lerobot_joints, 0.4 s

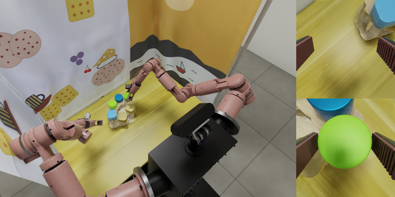R joints -43 105 107 -70 2 93 -38, 549 -85 134, 29 32 -90, 75 -66 0, 66. L joints 145 -77 -101 -101 -118 -11 -31, 484 204 204, 41 -34 -85, -65 -76 0, 80. Camera -143 292 1226, 44 -36 -82, -63 -78 0
{"right_j1.pos": -42.6, "right_j2.pos": 105.1, "right_j3.pos": 106.6, "right_j4.pos": -70.4, "right_j5.pos": 2.2, "right_j6.pos": 92.6, "right_j7.pos": -38.3, "right_grip.pos": 82, "left_j1.pos": 145.4, "left_j2.pos": -77.4, "left_j3.pos": -100.9, "left_j4.pos": -101.5, "left_j5.pos": -117.9, "left_j6.pos": -10.8, "left_j7.pos": -31.3, "left_grip.pos": 98}

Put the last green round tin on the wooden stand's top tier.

{"right_j1.pos": -35.3, "right_j2.pos": 104.8, "right_j3.pos": 107.7, "right_j4.pos": -72.5, "right_j5.pos": 1.2, "right_j6.pos": 101.6, "right_j7.pos": -36.7, "right_grip.pos": 85, "left_j1.pos": 145.4, "left_j2.pos": -77.4, "left_j3.pos": -100.9, "left_j4.pos": -101.5, "left_j5.pos": -117.9, "left_j6.pos": -10.8, "left_j7.pos": -31.3, "left_grip.pos": 100}
